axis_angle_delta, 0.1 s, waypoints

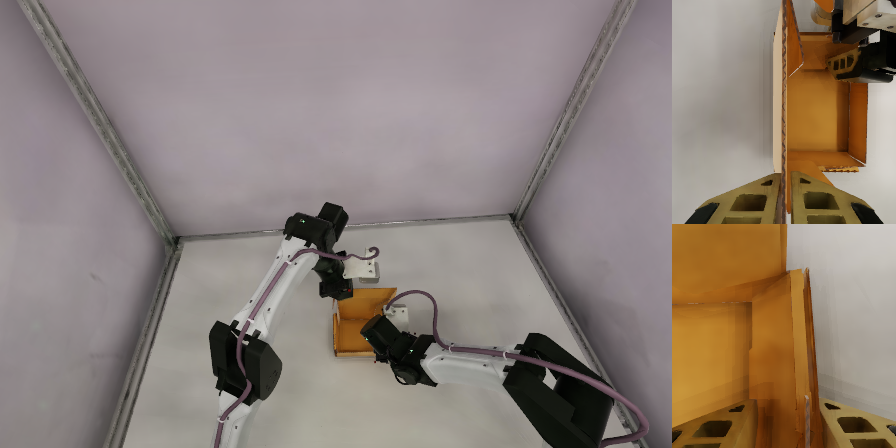R 337 -72 33, 62 -2 -78, -6 -100 -3, 25. L 398 29 173, -2 -36 -93, -100 3 1, 1. Camera -41 63 884, 68 -2 -73, -7 -100 -3

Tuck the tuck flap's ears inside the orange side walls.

right position: -0.1 -0.1 0.1; rotation: -0.95 0.00 0.30 3.3; gripper: 2.4
left position: 0.0 -0.1 -0.1; rotation: -0.29 0.89 -0.36 0.4; gripper: 0.0
